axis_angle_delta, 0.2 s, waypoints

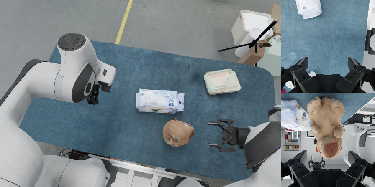R 274 -264 190, -7 97 -24, -100 -8 0, 85. L 332 241 312, -1 -1 -100, -100 2 1, 85. Camera 86 17 1009, 36 7 -93, 20 -98 0

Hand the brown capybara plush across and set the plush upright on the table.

right position: 0.1 0.2 -0.7; rotation: 0.99 0.03 0.16 3.0
